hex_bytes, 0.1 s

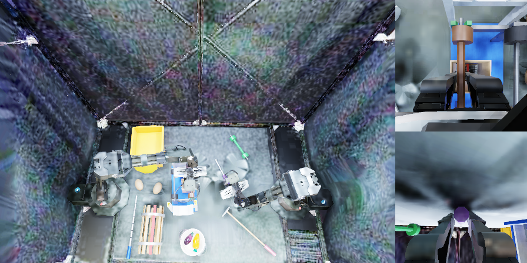R 146 1223 317, -32 63 70, -91 0 -42, 16. L -40 1120 275, 1 94 -34, -100 -1 -6, 12. Camera 1236, -1 89 45, 100 1 0

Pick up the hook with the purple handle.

80A8007FF800800800FFF800800800800800800FFF
